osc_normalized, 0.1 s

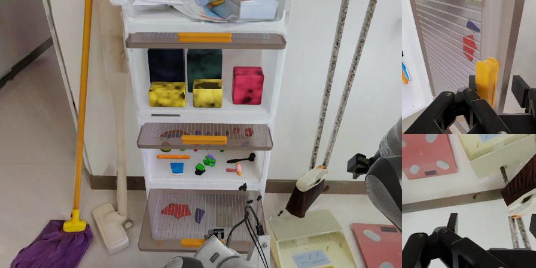R 285 -376 406, 48 -12 -87, 25 97 0, 89. L 228 29 202, 77 26 -58, -60 3 -80, 50. Camera -322 33 947, 83 2 -56, 3 -100 0

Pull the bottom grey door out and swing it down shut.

[0.000, 0.000, 0.000, 0.000, 0.000, 0.000, -1.00, 0.012, 0.000, -0.070, -0.002, 0.026, 0.003, -0.13]
